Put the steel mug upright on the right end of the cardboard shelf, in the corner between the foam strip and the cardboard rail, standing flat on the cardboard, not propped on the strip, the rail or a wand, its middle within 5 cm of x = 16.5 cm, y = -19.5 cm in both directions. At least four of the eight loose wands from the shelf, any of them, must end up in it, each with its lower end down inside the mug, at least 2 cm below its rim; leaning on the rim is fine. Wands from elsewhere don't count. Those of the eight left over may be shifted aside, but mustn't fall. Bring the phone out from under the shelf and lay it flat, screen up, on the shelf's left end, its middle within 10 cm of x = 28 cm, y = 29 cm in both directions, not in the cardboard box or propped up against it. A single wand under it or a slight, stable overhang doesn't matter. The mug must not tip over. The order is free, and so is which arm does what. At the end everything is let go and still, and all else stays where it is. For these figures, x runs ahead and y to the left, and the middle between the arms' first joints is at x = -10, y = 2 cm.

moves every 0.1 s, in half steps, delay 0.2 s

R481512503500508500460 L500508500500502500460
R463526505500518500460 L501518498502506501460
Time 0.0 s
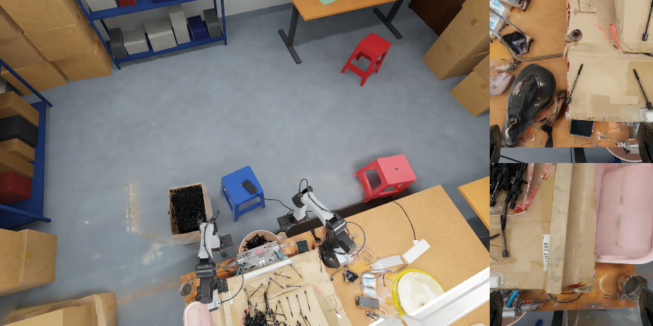C565 R467841222513588455405498469098 L618843270514589458406499466098

R443538509500526500461 L499528497502508501460
R431538513498532499479 L500530496501512498464
R431536513498534499490 L497530497500514500477
R431538513496534498500 L496530498498516499494
R429540512498536499500 L495534498498518499500
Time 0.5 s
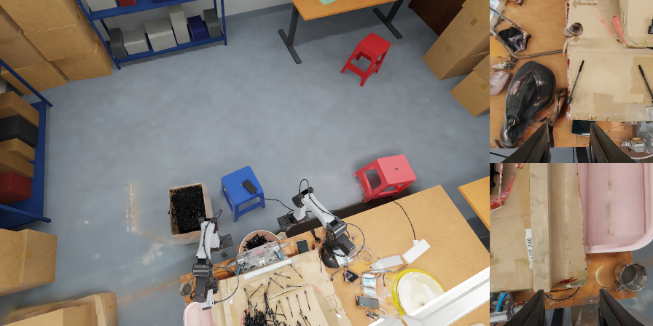C565 R460847223508589455402499479038 L619848269513591460405499468030

R431540513498536499500 L492534499498520499500
R431540513498536499500 L492536499498520499500
R428542514498536499500 L493536497496520498500
R430540514498536499500 L493534497498520499500
R432540515498536499500 L493536497497520501500
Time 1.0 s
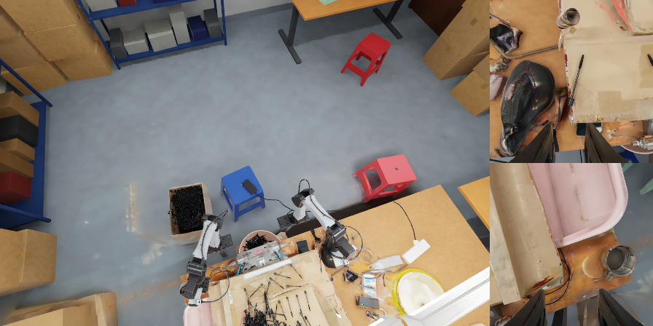C565 R444858225497589455400499505038 L619859268509592462403500477024

R430542514498536499500 L494536495497522501500
R432540515498536499500 L493538497497520501500
R433546516500534500500 L494538495497520501500
R434552514500532500500 L494538495499520502500
R434558514500534500500 L494540495499520502500
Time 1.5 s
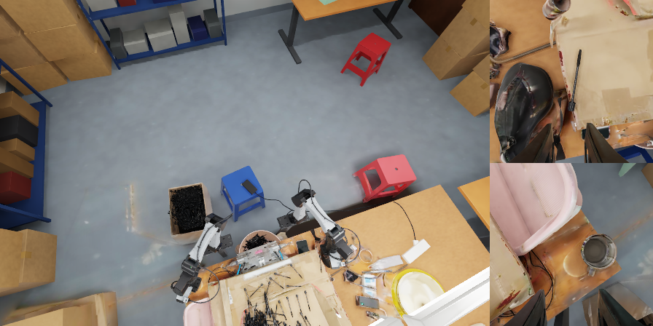C565 R430867227487589457404499529038 L619869268505593463401500487024

R453546512501524498500 L494528493499516502500
R463554514503520497500 L494532495501516503500
R462562511501518498500 L495536491499518502500
R458578514503520499500 L494546493501518503500
R472562514503516497500 L494536495501516503500
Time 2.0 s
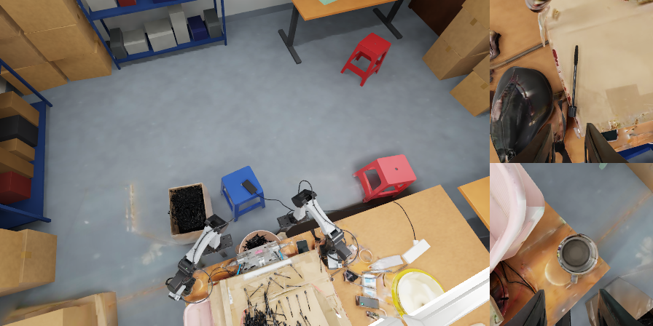C565 R419877228479589459410499544038 L619875267502593464400501496024

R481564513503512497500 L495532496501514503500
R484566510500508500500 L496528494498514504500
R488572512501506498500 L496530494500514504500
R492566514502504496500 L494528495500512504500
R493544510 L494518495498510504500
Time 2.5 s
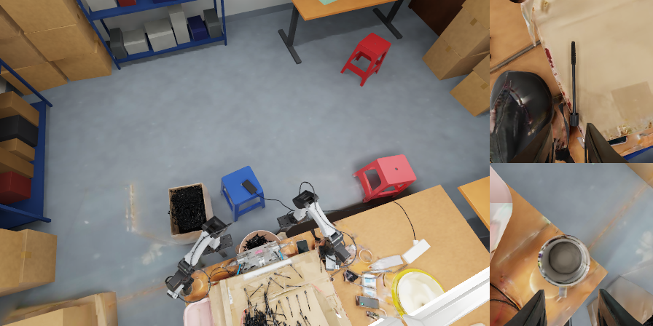C565 R414891230476589461414499550038 L619883267500594466400501504024

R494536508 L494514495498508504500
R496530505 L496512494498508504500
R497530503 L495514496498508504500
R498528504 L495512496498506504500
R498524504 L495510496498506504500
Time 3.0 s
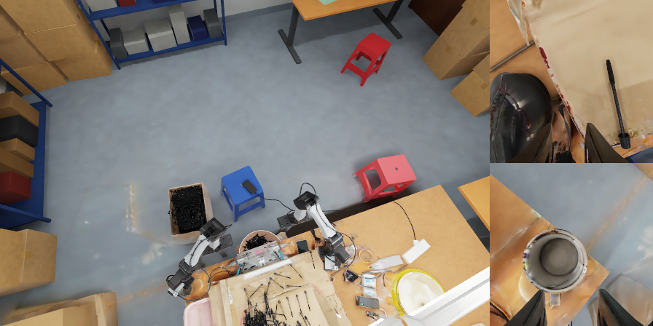C565 R412900231476589462415499552038 L619886266498594467400501508024

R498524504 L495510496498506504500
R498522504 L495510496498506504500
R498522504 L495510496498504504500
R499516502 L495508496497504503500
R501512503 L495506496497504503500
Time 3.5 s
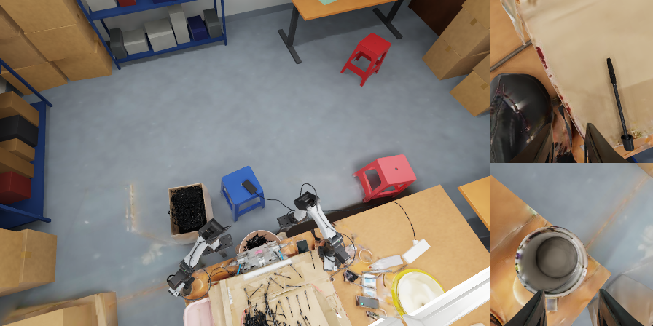C565 R412904232475590463415499553038 L619888266497595468401501510024

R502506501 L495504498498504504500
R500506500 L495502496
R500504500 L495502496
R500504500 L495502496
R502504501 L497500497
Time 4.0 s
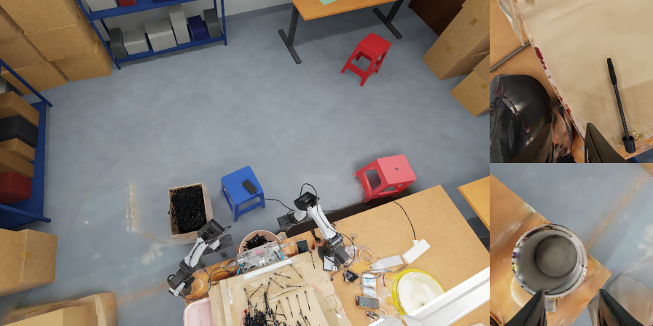C565 R412905232476590463415498553038 L619888266497594467401500511024

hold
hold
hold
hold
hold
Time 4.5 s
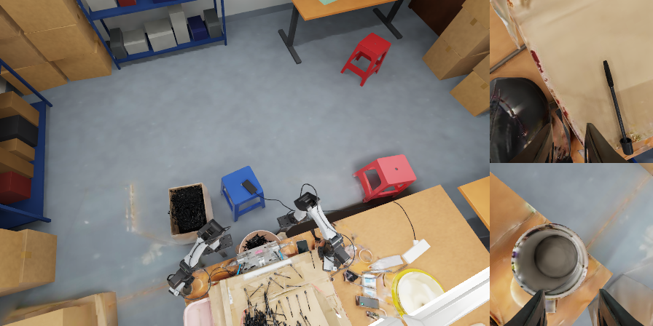C565 R412905232476590462414499552038 L618888266495594467401499512024

R492510494505502498500 L490504498504494500505
R483520488509502495500 L480508495508486501505
R470532478514502493500 L466514493515474500500
R455526464512500497500 L456520491522466499500
R458510468506500501500 L470518498521468498500
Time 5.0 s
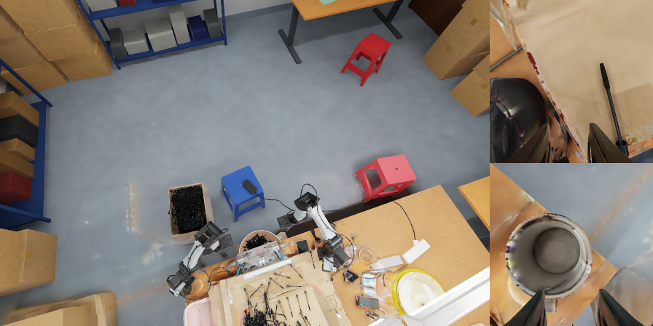C565 R413910232481593467414501552038 L617889265495595468401498510028

R467510476 L476522500521466496500
R471508481499502506500 L478522501520466494500
R476508485 L478518501518470495500
R479508488 L491520505513476495500
R481506489499502506500 L500520504510482493500
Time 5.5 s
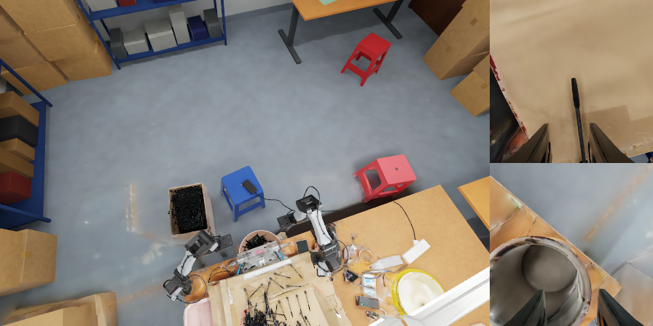C565 R409917229484595472414501551038 L609893262497597477400496497029

R484510493 L501524507508488493500
R488508497 L499520506505492494500
R491508500 L501518507505494494500
R493510501 L502518505505496494500
R494516504 L503520503505496494500
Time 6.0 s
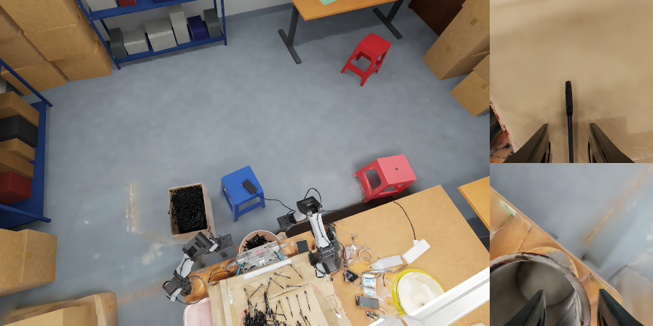C565 R407920227484594471414501552038 L607897263499598481401496488029

R498520505 L500520504505498494500
R498514505 L500514504502498495500
R497508507 L500508504502498495500
R496502505 L500504504502498495500
R496502505 L501500503502498495500
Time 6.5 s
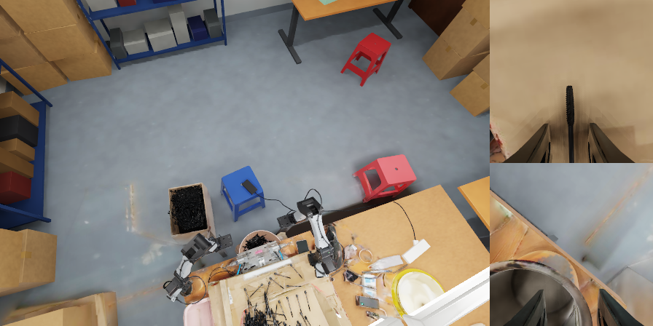C565 R407922227483594471414501552038 L607900263499598482401497487029

R494502504 L503500503502498495500
R494502504 L503500503502498495500
R497502503 L501500503502498495500
R497500503
hold
hold
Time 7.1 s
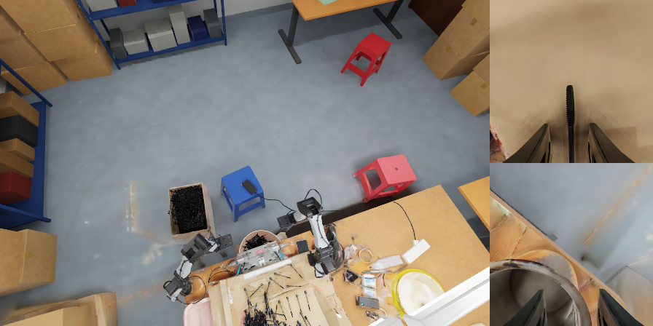C565 R407923227483594471414500552038 L607901263501598482401498487029

hold
hold
hold
R501498498500500500462 L501500503500500500471
R501498498500500500462 L501500503500500500471
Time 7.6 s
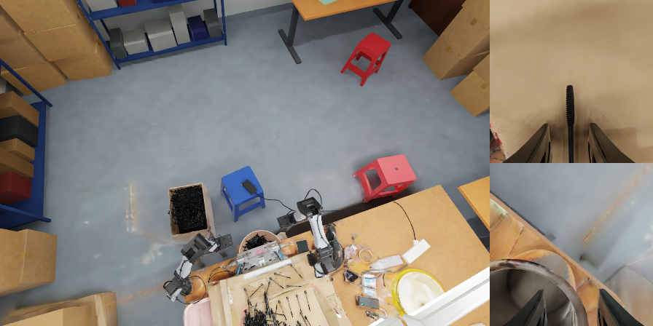C565 R406923228482594472415500552038 L607901263501598483401499486029

R501498498500500500487 L502500501500500500491
R501500498500500500490
R501500498500500500490
R501500498500500500490
R501476498 L502488501
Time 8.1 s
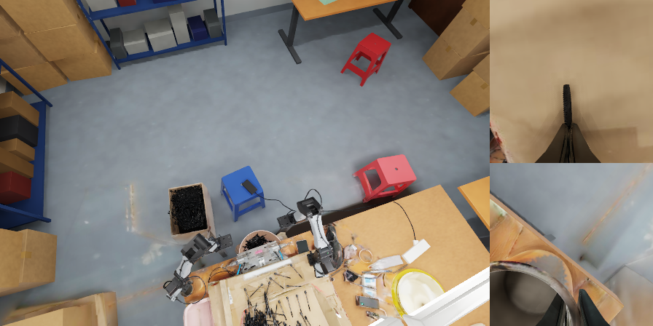C565 R406923228482594472415499552011 L607901263502598483401499486003

R501452498 L502476501496500500497
R495406496497494501490 L496452494490500498497
R484364482490490507490 L490430489483502499498
R472348465483484512490 L478426475477504498498
R474360466481480513490 L465430460474506499498
R483378475485478509490 L455440460475506502498
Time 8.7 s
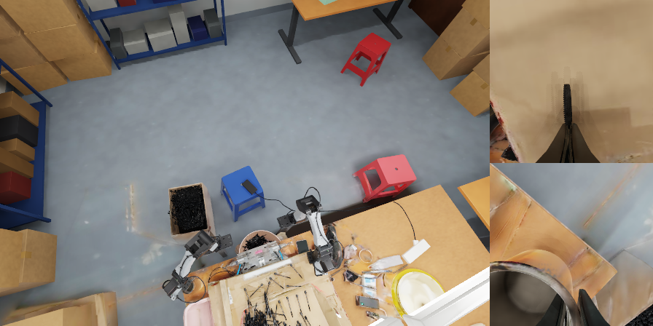C565 R409912231487597479414500551011 L606897265502598482401499487003

R489412480487482505490 L468452468479502502498
R495408478486480507490 L465452471479502504498
R504400482487478505490 L456452467477504503498
R507384479485476504490 L447452463476506505498
R499402473481480507490 L461460469480504504498
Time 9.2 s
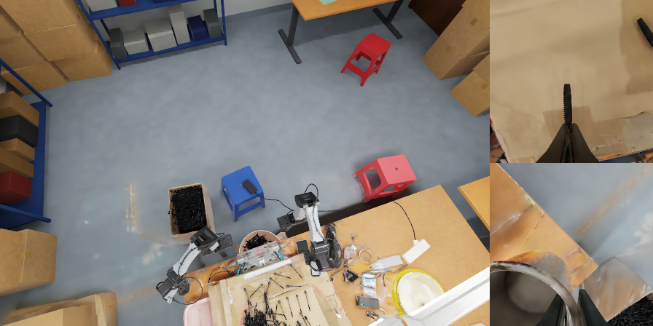C565 R408896230488597477409499542011 L599891262502596474400500491002

R520414476484476506490 L463462470480502504498
R546420486488472503490 L456458467476504505498
R559410485487470505490 L446452465474506504498
R541420477482476505490 L462462476482504505498
R552436477482476505490 L463466479483502503498
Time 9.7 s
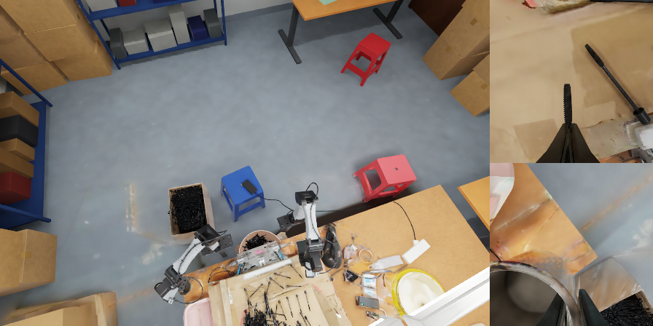C565 R411885231491597476406500533011 L591887258500594465400498495002

R569454483486476502490 L457464474480504504498
R592456487488472501490 L447458472479506504498
R567466493489480500490 L463466479483502503498
R569480498493484497490 L463466479483502503498
R579492501495484496490 L459460475479502504498
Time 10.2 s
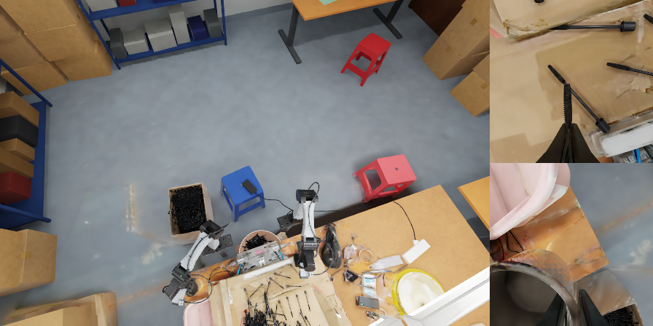C565 R424875228493595469401497515011 L582883254497590456400497501002

R598492502497482497490 L449456472478504505498
R568488505497490497490 L463464479483502503498
R563490507496492498490 L463464479483502503498
R570492505496490498490 L459458475479504504498
R589492507496486498490 L449454472478506505498
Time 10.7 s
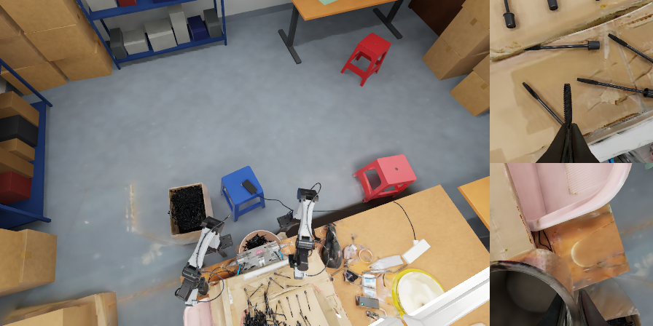C565 R438874227498595468400498502011 L574880252494586450400496504002

R563490507496492498490 L463460479483504503498
R560492508497494497490 L463458479480502504498
R569494507499492497490 L458452472479504504498
R586494508499486497490 L447450472478506505498
R559492509497494497490 L462456476482502505498
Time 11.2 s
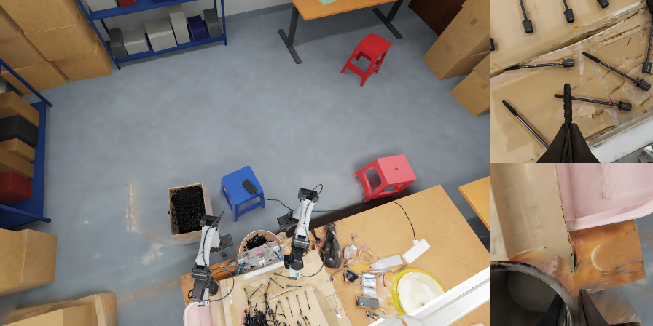C565 R453874227501595468401498490011 L566877248492582443400496509002

R557492510497494497490 L460452473480502504498
R565492507496492498490 L455450469478504505498
R583492507496488498490 L445446466476506505498
R557492504496494498490 L460454471482504505498
R555502499496496498490 L459456470483502503498
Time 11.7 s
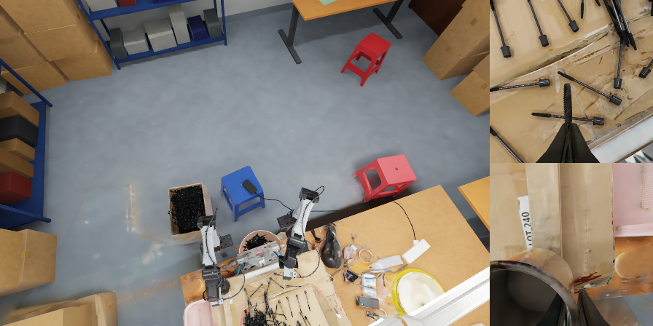C565 R468874228506595469403498477011 L558873246489576436401497514002

R562510495496494498490 L451452467480504504498
R572516497499490497490 L445450466480506506498
R550516501 L460456473484504506498
R524524500 L461458474485502504498
R509532500 L458456472483504503498
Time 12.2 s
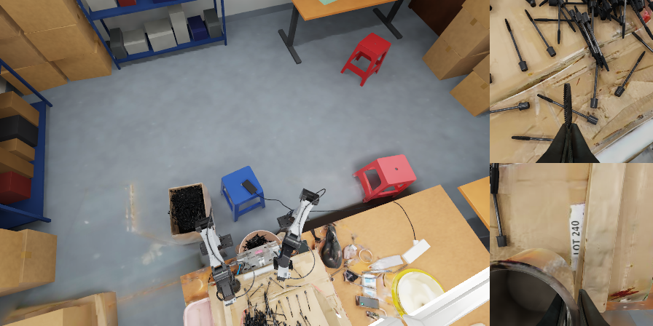C565 R482876228509595469405499468011 L550870242485570430402497518002

R503536503 L455454473482504505498
R503530503 L462458476485504504498
R504522502 L469460477487502505498
R504510502 L476464480489502506498
R504506502 L476464480489502506498
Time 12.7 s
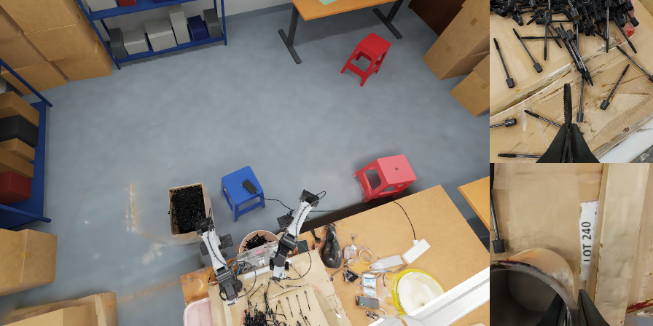C565 R484883228509595469405499469011 L544867240483565426402499521002

R504506500 L473464481489502506498
R504508500 L471464481489502504498
R504508502 L470462480489502504498
R504506502 L471460481489502506498
R504504502 L475464482489502506498
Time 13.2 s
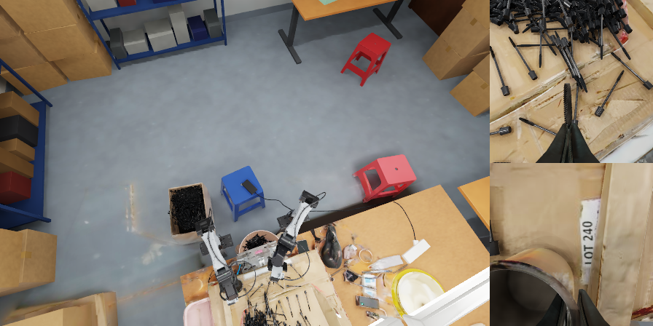C565 R484885228509595469405499469011 L541866239483563425402499522002

R503504503 L481466485491502505498
R502504505 L484470486493502506498
R502504505 L484470486493502506498
R502504505 L484470486493502506498
R500504504 L486470487493502506498
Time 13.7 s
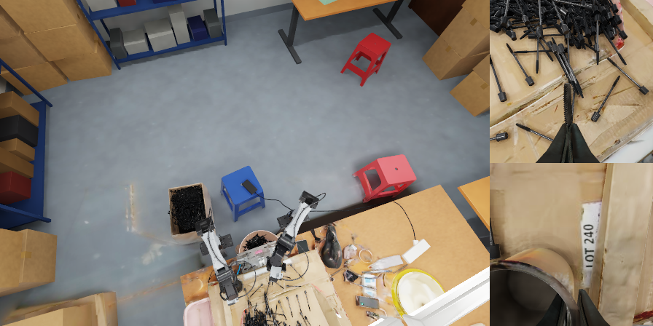C565 R484885227510594468405499469011 L540865238482562423402499522002

R500504504 L487476490494502504498
R500504504 L492486494
R499504502 L495496498
R499504502
R499504502
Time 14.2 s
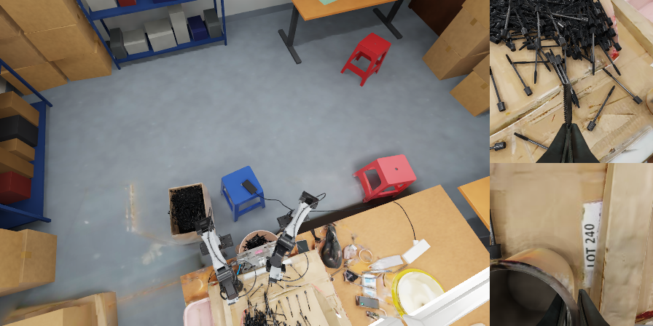C565 R484885227510594468405499470011 L538861237481559422403498523002

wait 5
R499502502502498501522
R499502502500498500522
R500500500500498500516
R503486493
R503486493
R503486493
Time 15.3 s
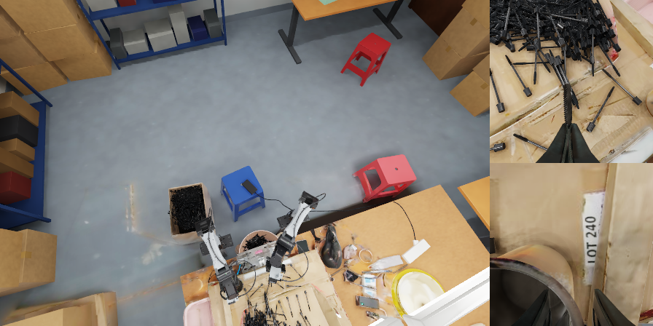C565 R484888229509595470405499469031 L538861236481559422403498523002

R503474493 L475498493498500499498
R503462493 L449496486496502500498
R504448491495500498500 L430494479493502501498
R505442489495500498500 L432494476491498500498
R505440489493500497500 L434490472491496500498
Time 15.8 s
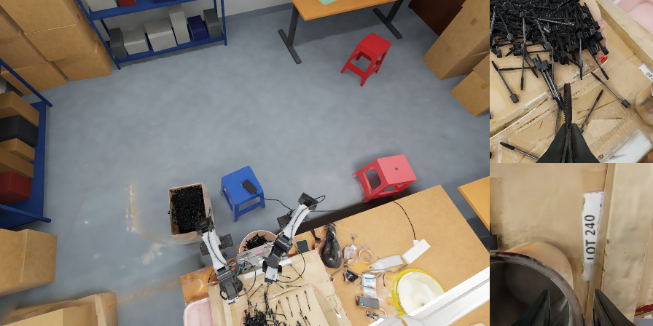C565 R484885229508595471405499468031 L531861235477558422404498527002

R504454491493500497500 L455492478494494499498
R492458490493500497500 L455492478492492499498
R478456490491500496500 L448490474491492500498
R473448488487500494500 L434490472489494500498
R474452488487500494500 L455494478492494499498
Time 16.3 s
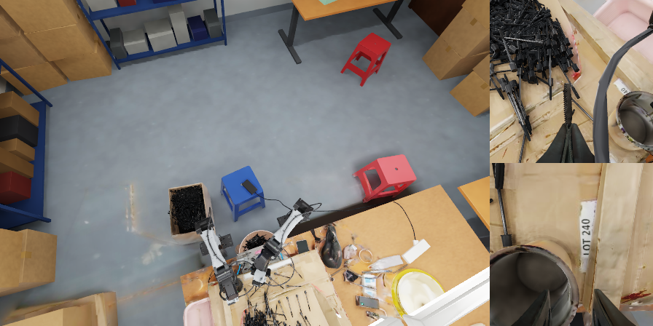C565 R483878229509595470405498468031 L516860231474554420405499530002

R470460489485498493500 L455494478494492499498
R462468487484498493500 L449492472493492501498
R453470487484498493500 L434494470493494501498
R465480491486496492500 L453502479495494498498
R462486492488496492500 L458518481496494498498
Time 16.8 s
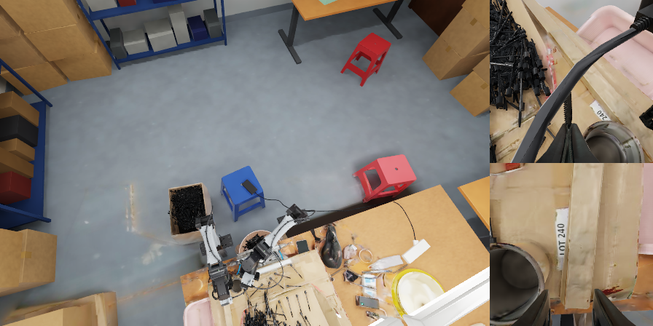C565 R476871226509592463405497470031 L501859226473550418405500531002

R453488492486494492500 L456530480496492498498
R452488494485494493500 L454538481498492499498
R459488494485492493500 L478554490499492497498
R469492497488492492500 L502552496498492499498
R473494497490492493500 L520548500499492497498
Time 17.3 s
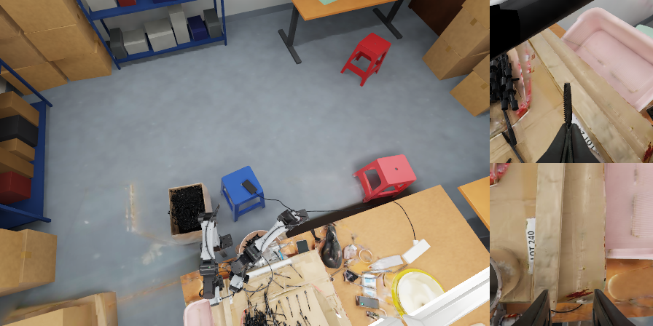C565 R465868224511588454404498471031 L488864223472548417405500532002

R481494498490492493500 L526564505505492494498
R486494496490494493500 L525560507505492494498
R492496499492494494500 L522548505505492494498
R492496499494496495500 L522546505503494493498
R489496500494498495500 L520544505503494493498
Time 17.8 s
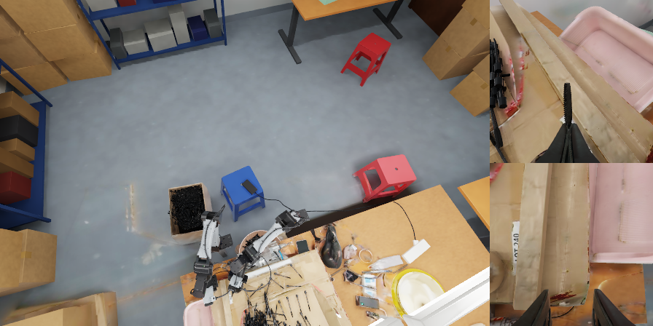C565 R459866223514586450405498470031 L487869223471546416405499532002

R487496499494498495500 L521550507506494492498
R486494496492498494500 L519548506504494491498
R486494496492498494500 L519548506503494493498
R495496498494498495500 L519546506503494493498
R500498500495498496500 L520544505506494492498
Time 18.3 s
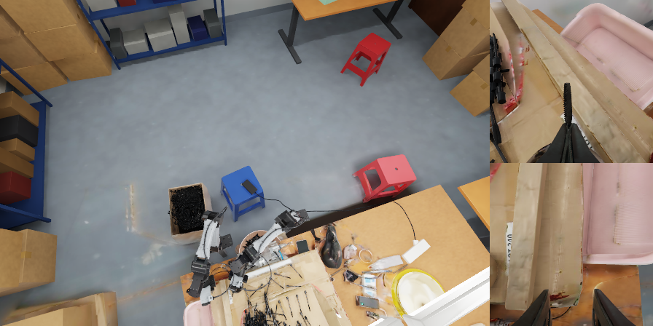C565 R456866223515584449405498469031 L487871223471545416405498531002

R503498499495498496500 L520538505506494492498
R500498500495500496500 L518536504506494492498
L518538504506494492498
L518536504506494492498
L518534504506494492498
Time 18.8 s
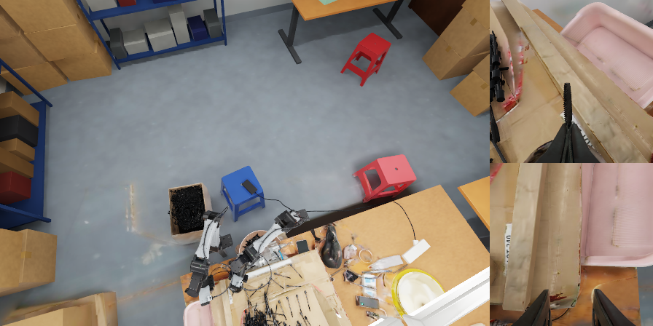C565 R455865222516583447405498468031 L487872224471545415405498531002

L513524501502496495498
L506512501
L504502500
L501496498
L499496497
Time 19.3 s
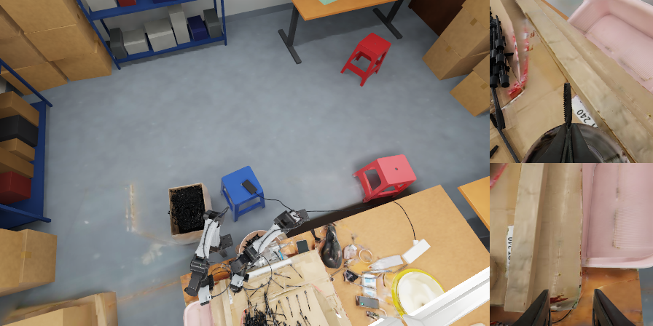C565 R455865222517582446405499469031 L490877224475548416404501529002

L498496499
hold
hold
hold
R500500500500500500492 L499494502502500501522
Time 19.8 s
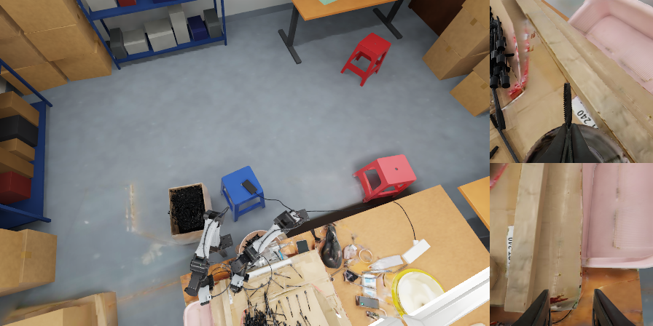C565 R455865222517582446405499469031 L490877224475548416404501529002

R500502500500500500492 L501488503503500499522
L503460512507500499514
L504428520512500499500
L494408513504500506500
L503384512502494516500
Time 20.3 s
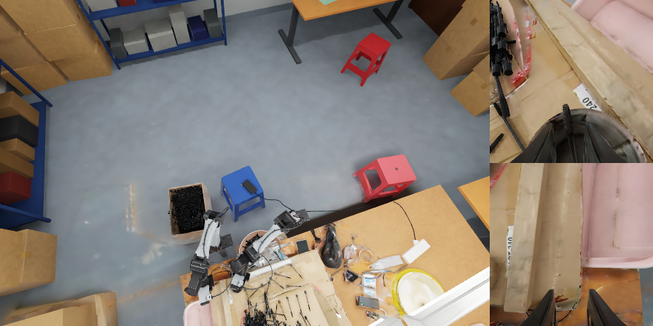C565 R455866222517582446405499469024 L492880226479555419404506528023

L526382525508486517500
L526384520506486520500
R520500500503506499500 L540390514501476527500
R537500501507514499500 L561412516506468527500
R531500503507516499500 L553432509503472523500
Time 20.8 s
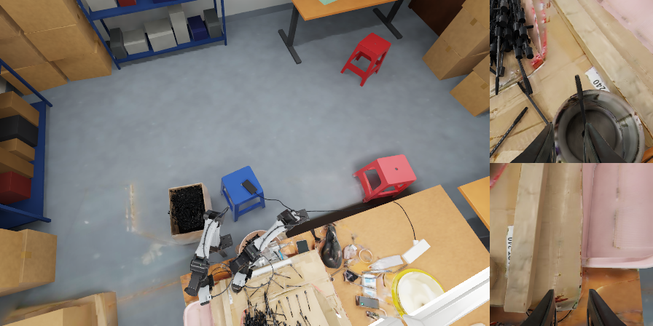C565 R455865222517582446405499469024 L497873231486564425403506523023

R540502503510528498500 L556436503500470524500
R555502505512536499500 L570442505504466521500
R557502504512538499500 L574448507505468518500
R552498502512548499500 L579454509505466518500
R554496498513554499500 L586464515508466517500
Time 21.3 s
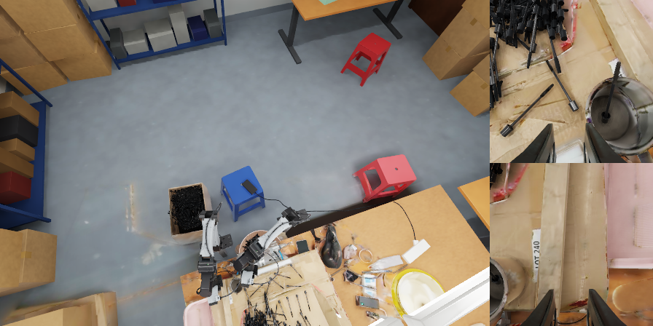C565 R468866224517585449404502472024 L507870235495570429400499507023

R551492494511552500500 L583472516509468515500
R548488491507552499500 L585484516510470516500
R550486492504552500500 L583496520513472515500
R558484493504550500500 L588504524516474514500
R561484492504550500500 L584504527515474516500
